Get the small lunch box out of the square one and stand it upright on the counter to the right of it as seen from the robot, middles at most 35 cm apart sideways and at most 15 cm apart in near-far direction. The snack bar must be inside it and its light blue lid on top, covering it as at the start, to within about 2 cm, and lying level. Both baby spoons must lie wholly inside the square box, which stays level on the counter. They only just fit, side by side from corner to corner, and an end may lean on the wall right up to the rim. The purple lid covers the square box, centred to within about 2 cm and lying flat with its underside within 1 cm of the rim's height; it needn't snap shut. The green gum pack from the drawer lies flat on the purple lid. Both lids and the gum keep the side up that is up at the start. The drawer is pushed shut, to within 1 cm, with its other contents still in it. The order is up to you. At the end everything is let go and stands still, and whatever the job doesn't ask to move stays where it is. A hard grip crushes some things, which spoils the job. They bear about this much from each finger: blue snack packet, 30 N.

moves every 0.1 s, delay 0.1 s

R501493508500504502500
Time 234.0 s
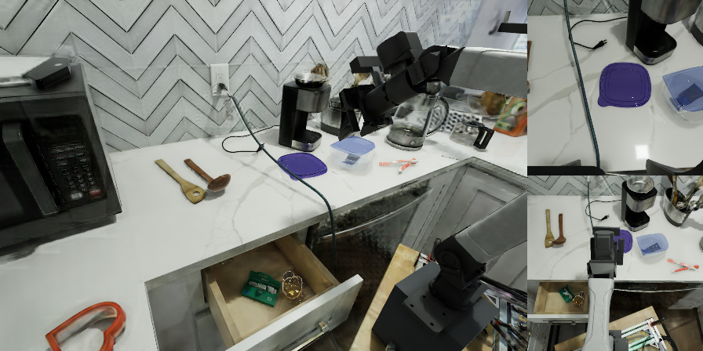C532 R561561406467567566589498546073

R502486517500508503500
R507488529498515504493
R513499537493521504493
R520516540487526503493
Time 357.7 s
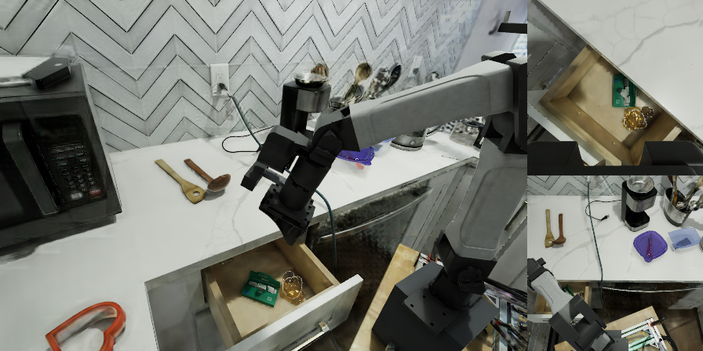C532 R522601349471595510532500595018

R487536494502502502500
R486543493502502502500
R489549494502502501500
R491549497503503501500
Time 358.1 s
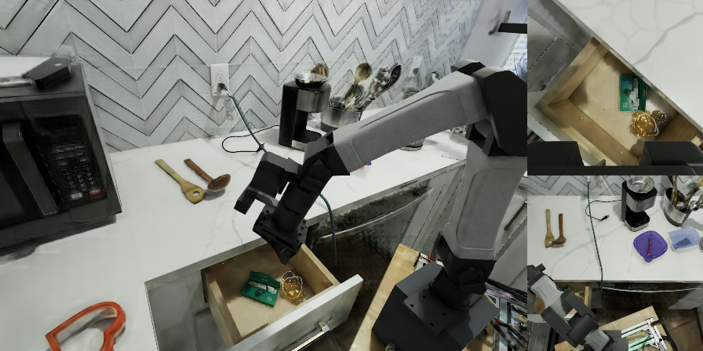C532 R519613345471595508531501595018

R491542500503503503500
R491538503504503504500
R492534504504503504500
R493531504504503503500
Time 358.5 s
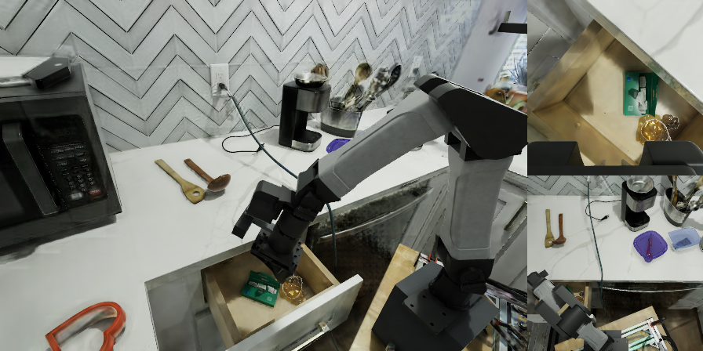C532 R518626344472596508531501595018

R495527503503502502500
R497521503503502502500
R499518503503502502500
R500516503503502501500
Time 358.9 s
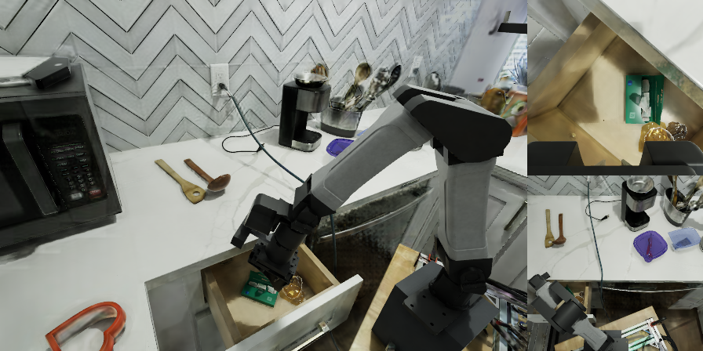C532 R517633344471595509532501595018

R502516502503502500500
R503516502503502500500
R504516502503502500500
R505516502503502499500
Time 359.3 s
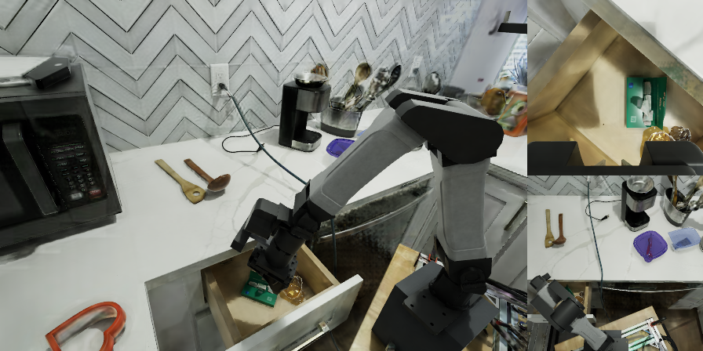C532 R517636344469595509532501595018

R504515502503502499500
R504512502503502499500
R504509502503502499500
R504507502503502499500
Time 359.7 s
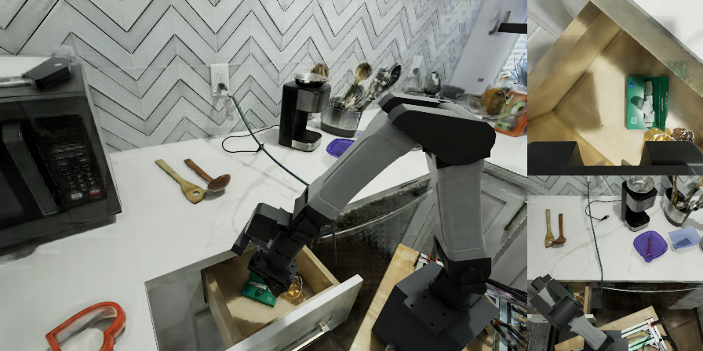C532 R517638344469595509532501595018

R505507502502502499500
R505507502502502499500
R506507502502502499500
R505506501502502498500
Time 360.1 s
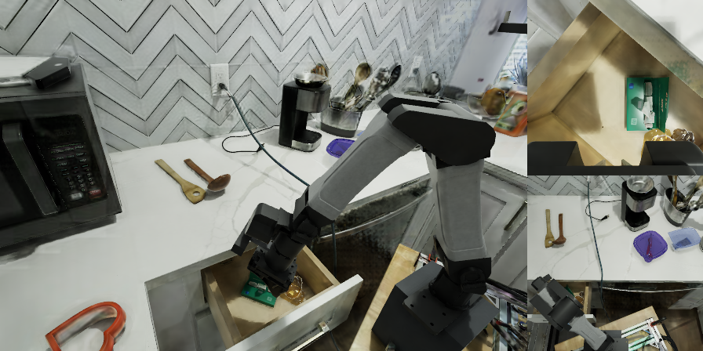C532 R517639344469595509532501595018

R503504501
hold
hold
hold
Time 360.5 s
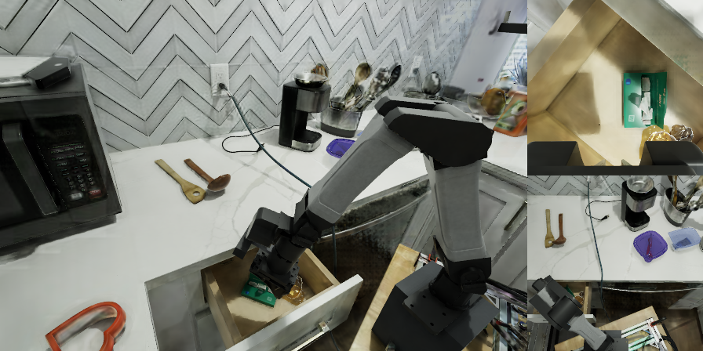C532 R518640344471595511533499594018

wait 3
R501499495
R504499489
R509499479
R514499472
